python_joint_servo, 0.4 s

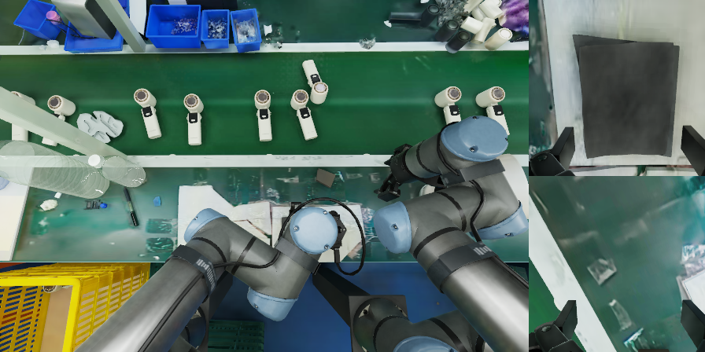R joints -74 -88 -132 -49 90 130, 410 -298 87, 0 0 -100, -91 42 0, 87. L joints -122 -95 -134 -42 90 57, 263 -40 45, -1 0 -100, -100 0 1, 88. Camera 263 38 739, 23 1 -97, 0 -100 -1
right.servo_j([-1.295, -1.544, -2.305, -0.860, 1.569, 2.269])
right.gripper.move(0.087)
left.servo_j([-2.131, -1.654, -2.335, -0.725, 1.571, 0.997])
left.gripper.move(0.088)

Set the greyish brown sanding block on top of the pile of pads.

right.servo_j([-1.276, -1.548, -2.304, -0.858, 1.569, 2.289])
right.gripper.move(0.064)
left.servo_j([-1.882, -1.422, -2.356, -0.931, 1.571, 1.246])
